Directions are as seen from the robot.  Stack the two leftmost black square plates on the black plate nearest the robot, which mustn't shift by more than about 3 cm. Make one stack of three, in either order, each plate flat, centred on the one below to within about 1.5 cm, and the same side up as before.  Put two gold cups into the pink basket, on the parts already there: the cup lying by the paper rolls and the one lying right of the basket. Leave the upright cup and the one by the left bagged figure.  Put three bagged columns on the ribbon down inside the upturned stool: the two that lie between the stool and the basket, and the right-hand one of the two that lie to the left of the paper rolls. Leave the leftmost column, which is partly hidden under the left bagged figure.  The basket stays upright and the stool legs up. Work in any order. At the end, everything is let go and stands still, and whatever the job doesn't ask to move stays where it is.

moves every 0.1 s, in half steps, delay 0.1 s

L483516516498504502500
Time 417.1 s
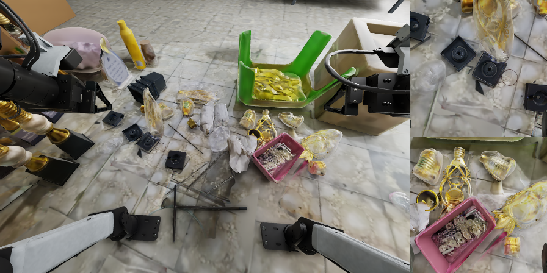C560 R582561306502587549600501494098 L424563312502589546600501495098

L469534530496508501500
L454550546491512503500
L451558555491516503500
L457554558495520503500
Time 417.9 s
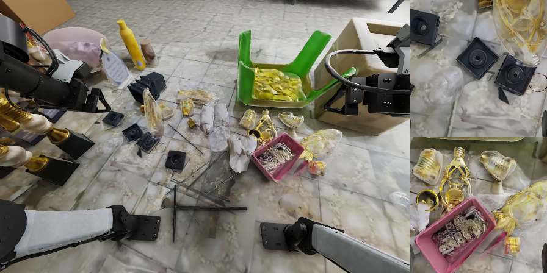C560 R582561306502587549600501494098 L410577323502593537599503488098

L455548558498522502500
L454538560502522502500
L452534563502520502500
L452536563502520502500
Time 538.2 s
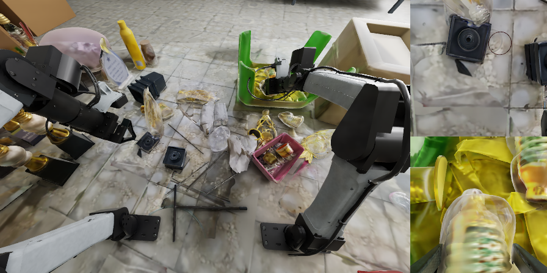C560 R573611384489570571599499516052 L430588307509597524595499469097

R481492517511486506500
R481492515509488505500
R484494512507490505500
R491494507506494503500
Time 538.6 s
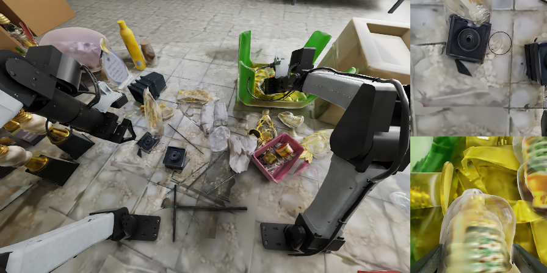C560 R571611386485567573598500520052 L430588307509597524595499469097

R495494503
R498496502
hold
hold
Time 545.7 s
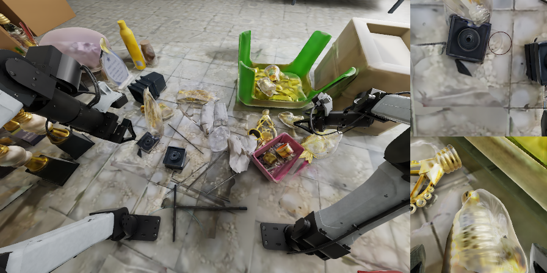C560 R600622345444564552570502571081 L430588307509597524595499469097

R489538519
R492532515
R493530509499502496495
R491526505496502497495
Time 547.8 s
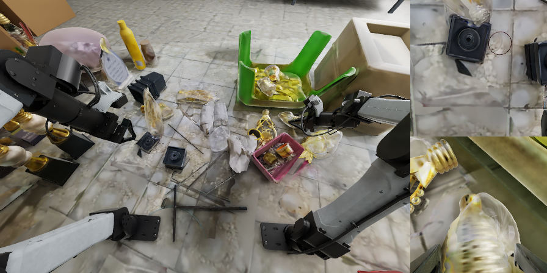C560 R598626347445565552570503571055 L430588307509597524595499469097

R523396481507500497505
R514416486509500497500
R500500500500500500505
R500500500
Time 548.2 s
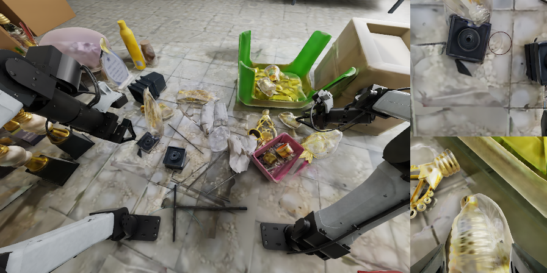C560 R601619345446566551571504570049 L430588307509597524595499469097

R502498500500500500505
R502494498502500502505
R502492500
R500490500502500502505
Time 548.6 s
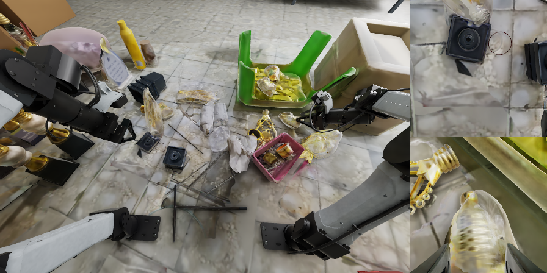C560 R601620345446567551571504570043 L430588307509597524595499469097

R500492500
R500490500502500502505
R500490500502500502505
R500490500
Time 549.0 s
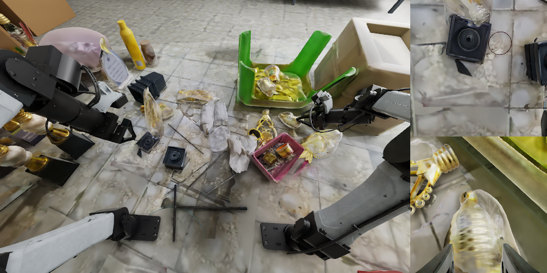C560 R601620345447567551571503570036 L430588307509597524595499469097

R502490500504500503505
R502490502
R500492502504500503505
R498492502504500503505
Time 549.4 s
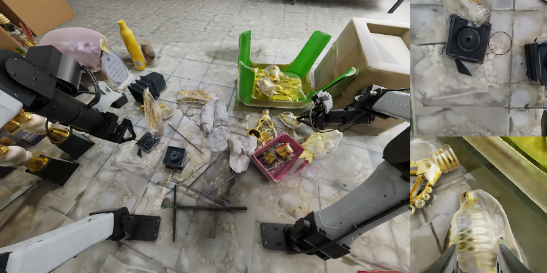C560 R601620345447567551571504570030 L430588307509597524595499469097

R498492502
R500492502502500500505
R500494502
R500496502502500500505
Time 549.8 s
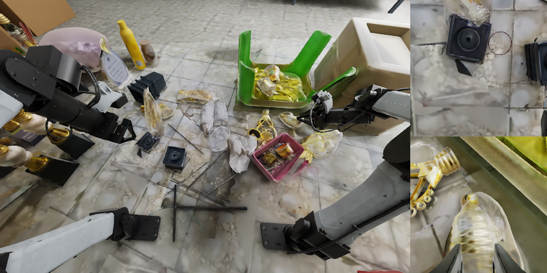C560 R601620345446567551571504570024 L430588307509597524595499469097

R502496502502500500505
R502496500
R502496500500500500505
hold
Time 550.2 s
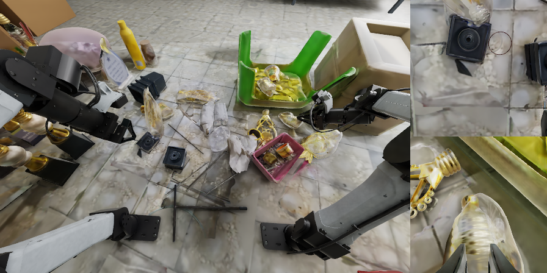C560 R601619345445566551571504570018 L430588307509597524595499469097

R502496500500500498505
R502498500500500498505
hold
R502498500500500498505
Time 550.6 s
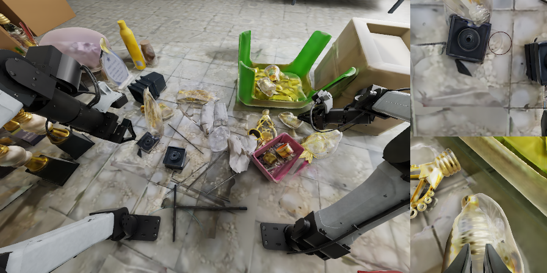C560 R601619345445566551571504570012 L430588307509597524595499469097

hold
R502498500500500498505
R502498500500500498505
hold
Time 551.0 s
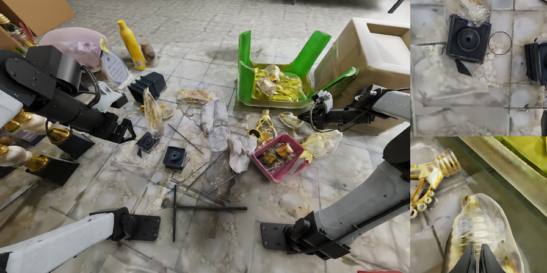C560 R601619345445566551571504570006 L430588307509597524595499469097

R502498500500500498505
hold
R502498500500500500505
R502498500500500500505
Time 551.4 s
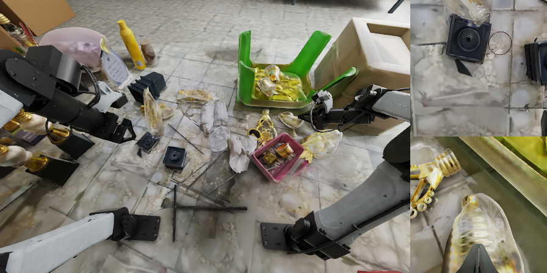C560 R601619345445566551571504570000 L430588307509597524595499469097

hold
R502498500500500500540
R500498500500500500540
R500500500500500500540
R500500498498500500540
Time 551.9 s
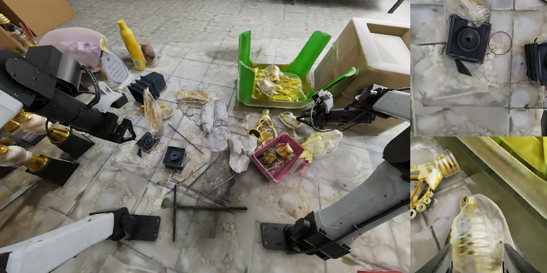C560 R601619345446566552571503570043 L430588307509597524595499469097

R500500498498500500538
R500500498498500500518
hold
R498504498
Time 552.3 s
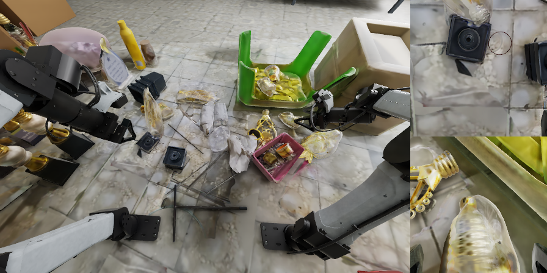C560 R601619346446566552571503570084 L430588307509597524595499469097

R498504498
hold
R496522499504500501500
R494540501506498499500
R489554504508498501500
R485560508508498501500
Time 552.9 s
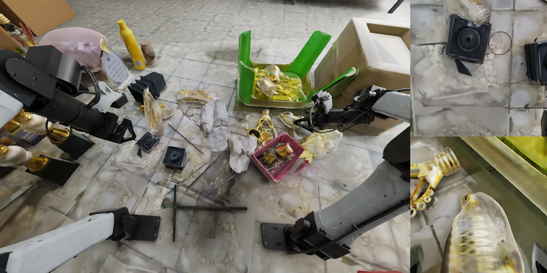C560 R601621345446566552571503570084 L430588307509597524595499469097

R486554514508498501500
R484550514506498503500
R484548514
R478550511499500506500
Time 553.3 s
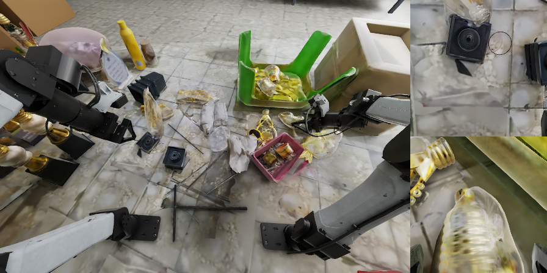C560 R601624346447565554571498570084 L430588307509597524595499469097

R479546505497500508494
R480542501497500508494
R484538500497500508488
R484538498497500508488
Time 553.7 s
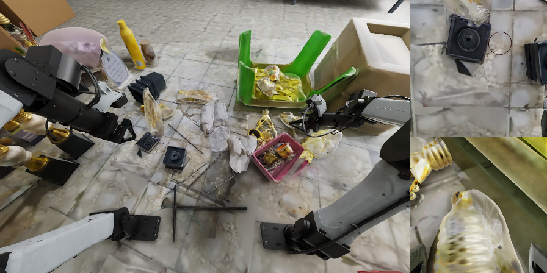C560 R600625347448565555571497570077 L430588307509597524595499469097

R484536498497500508488
R484536496497500508488
R486532498497498508488
R490522498497498506488
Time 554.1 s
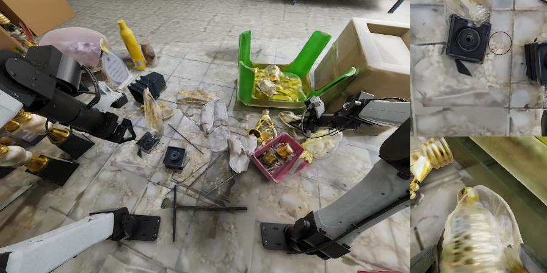C560 R599627347447564556571498570060 L430588307509597524595499469097

R493524495493500503488
R495524493492500501488
R495526491490500500488
R498526490490500498488
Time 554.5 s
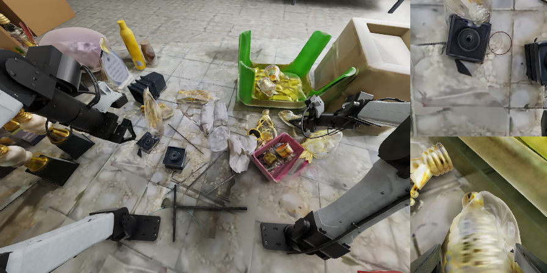C560 R599626349445561557570498571055 L430588307509597524595499469097

R498526490490502498494
R498528490488502498494
R502508484488502498494
R507488479488502498504
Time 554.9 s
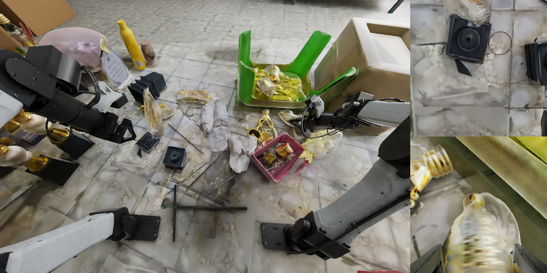C560 R599626349444560557570498571054 L430588307509597524595499469097

R514466474488502496500
R519442469488500496500
R524420465488500496500
R530400464493502495504
R529406472501502494504
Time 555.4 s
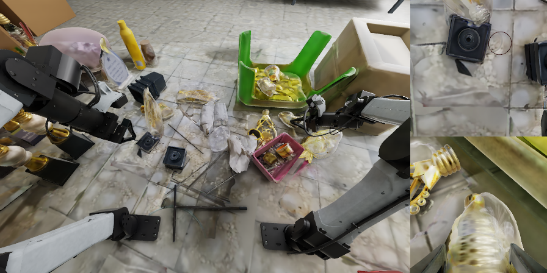C560 R599624346443563553570504571048 L430588307509597524595499469097

R523414481507500493500
R516420490509498491504
R514422498512498490504
R516422500514500488504
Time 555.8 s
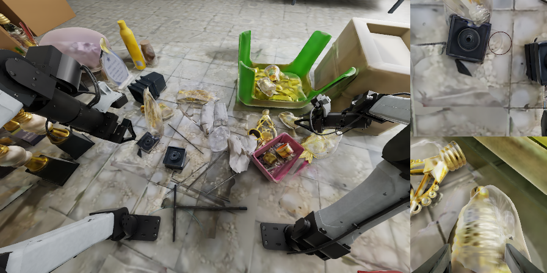C560 R600622343442564550570509571040 L430588307509597524595499469097

R518424503514500488504
R518430503514500488504
R514444504511500492504
R506470501507500495504
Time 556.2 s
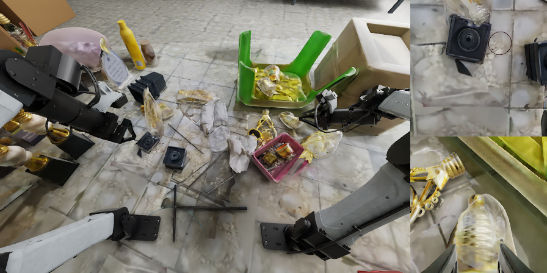C560 R602615343444564553570503571032 L430588307509597524595499469097

R500494498502500500504
R498506498498500502504
R498508500498500502504
R498508500500500502504
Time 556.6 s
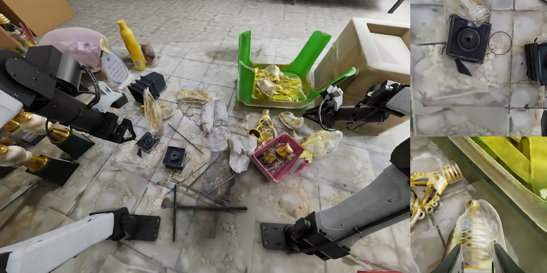C560 R602612343445564554570500571023 L430588307509597524595499469097

R500506500500500500504
R500506500500500502504
R500506500500500500504
R500506500500500500504
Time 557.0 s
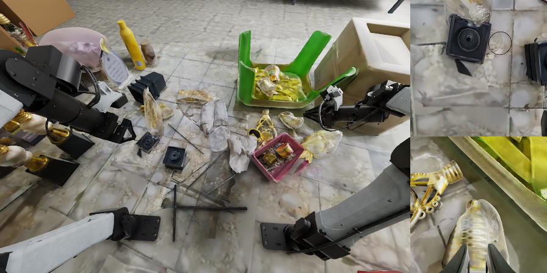C560 R602612343445564554570500571015 L430588307509597524595499469097

R498506500500500500504
R500506500500500500504
R500506500500500500504
R500506500500500500504
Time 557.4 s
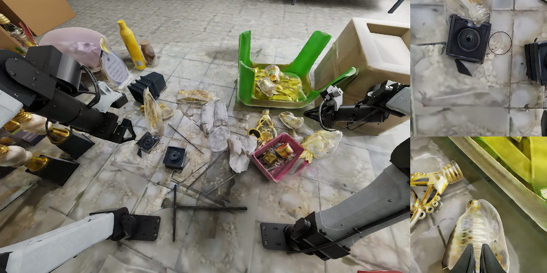C560 R602612343445564554570500571006 L430588307509597524595499469097

R500506500500500502504
R500506500500500500504
R500504500500500500504
hold
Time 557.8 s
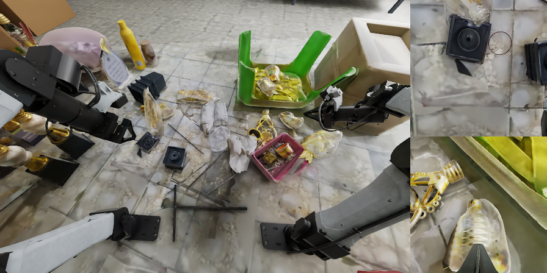C560 R602612343445564554570501571000 L430588307509597524595499469097

hold
hold
R498504502497502491540
R496508499497506483540
R494508499494508473540
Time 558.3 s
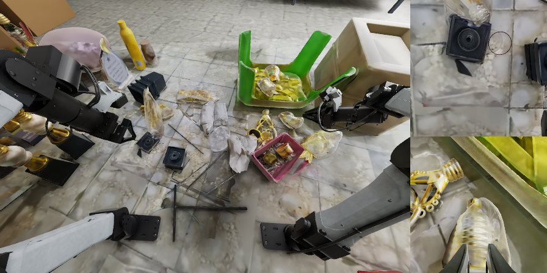C560 R602614343446565553571500571027 L430588307509597524595499469097

R496496501495508467540
R496482510500508462540
R502480512500510462523
R505488509498512463508
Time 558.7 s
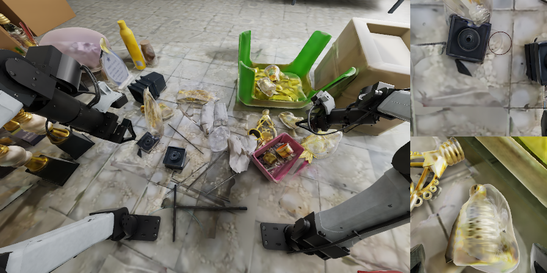C560 R600617341456573551572494570084 L430588307509597524595499469097

R507492509498512463500
R504506515500510474500
R501514520503508480500
R502522527504508486500
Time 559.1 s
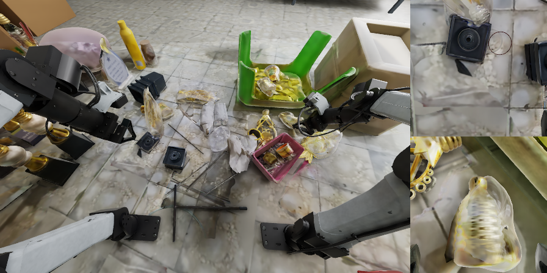C560 R599620341467580550572487568089 L430588307509597524595499469097

R502526527504506490500
R500528528505506495500
R501526522503504496500
R497532518
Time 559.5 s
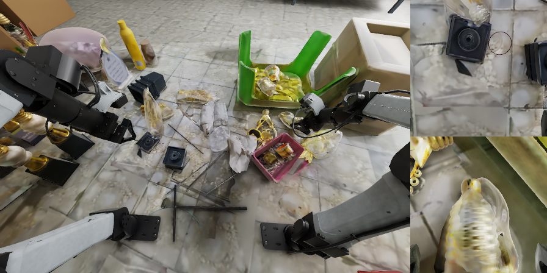C560 R599622344471580553572482567089 L430588307509597524595499469097

R495534517
R494534515
R494534515
R496534514
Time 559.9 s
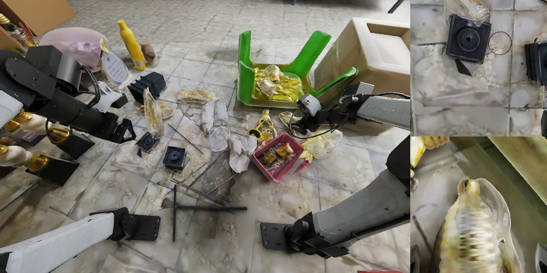C560 R599625345471580553572482567089 L430588307509597524595499469097

R496532514
R496530514
R496524512
R496520510
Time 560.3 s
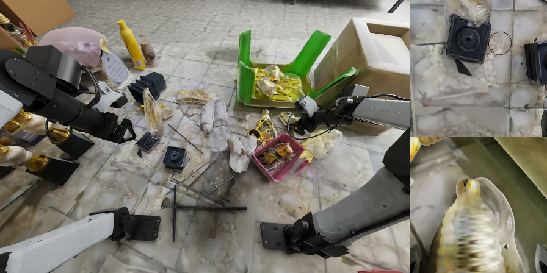C560 R599627346471580553572482567089 L430588307509597524595499469097

R497518508
R497516506
R497516506
R495518505
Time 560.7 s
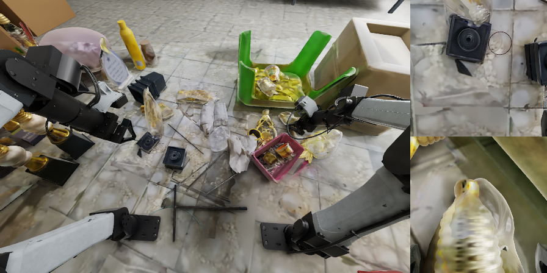C560 R599628347471579554572481566089 L430588307509597524595499469097

R495516503
R498510502
hold
hold
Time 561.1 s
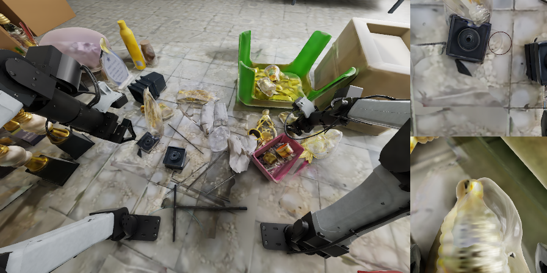C560 R598630347472580552573482566089 L430588307509597524595499469097

hold
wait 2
R500500500500500500495
R502500500500500500495
R502500500500500500490
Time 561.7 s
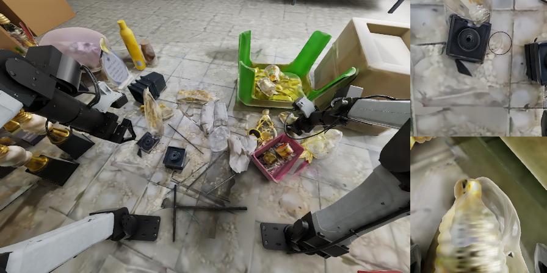C560 R598630347472580553573482566086 L430588307509597524595499469097

R500500500500500500490
R500500500500500500490
R500500500500500500490
R500500500500500500490
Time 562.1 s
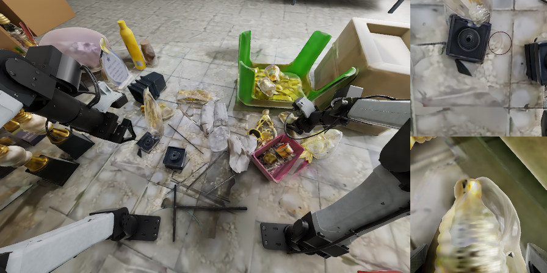C560 R598630347472580553573482566072 L430588307509597524595499469097

R500500500500500500490
R500500500500500500490
R502500500500500500490
R500498500500500500490
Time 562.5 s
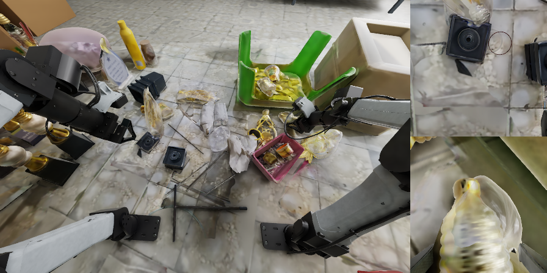C560 R598630347472580553573482566061 L430588307509597524595499469097

R500500500500500500495
R500500502500500500495
R503478496500500500495
R505456493500500500505
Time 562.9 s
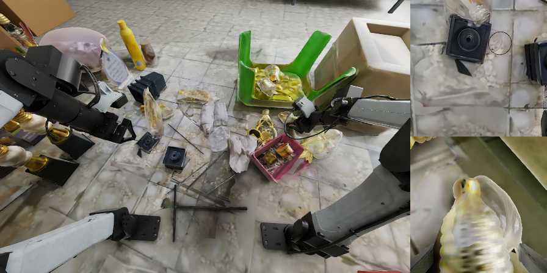C560 R598630347472580553573482566061 L430588307509597524595499469097

R506430487
R508404485
R513384484
R517368482509498495500
R512388486509498495500
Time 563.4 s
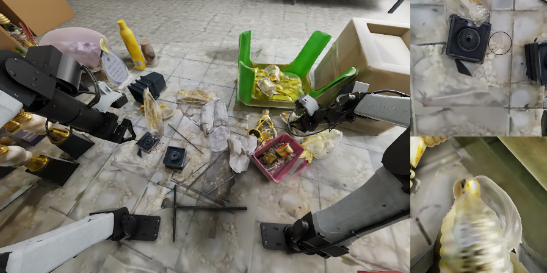C560 R599624345471582550574486566061 L430588307509597524595499469097

R506420489507498497500
R500446490506496499500
R499456492506496499500
R501454496507496497500
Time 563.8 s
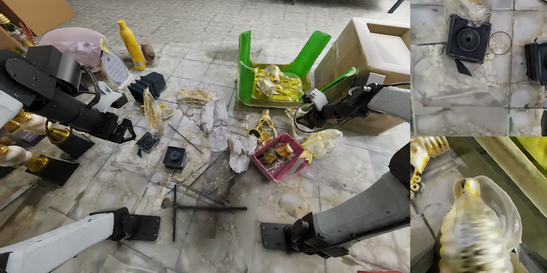C560 R600618344472582550574485566061 L430588307509597524595499469097

R502454498509498497500
R502454500509498497500
R502460502509498497500
R499474504506498499500
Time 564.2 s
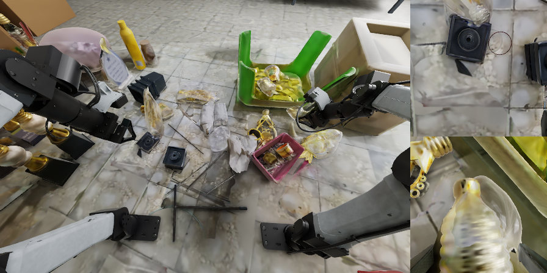C560 R600614343473582551574484566061 L430588307509597524595499469097

R498492502
R496506499
R498506500
R498506502
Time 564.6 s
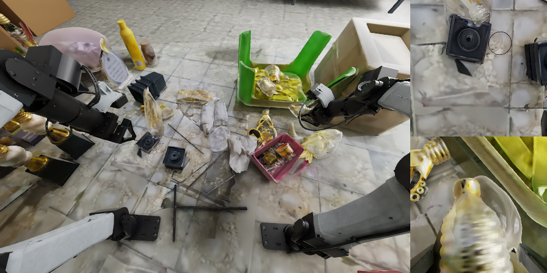C560 R600611343473581553573482566061 L430588307509597524595499469097

R500506500
R500508500
R500508500
R500508500
R500506500
R500506500
R492486499495516503500
R484464500493532505500
R476442498489546506500
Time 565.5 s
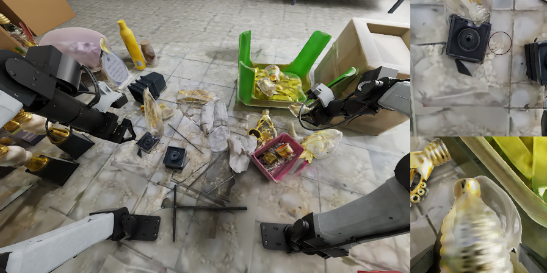C560 R600611343473580553575483564061 L430588307509597524595499469097

R470422495487554504500
R470416497488558502500
R479416505486562502500
R490430523488566502500
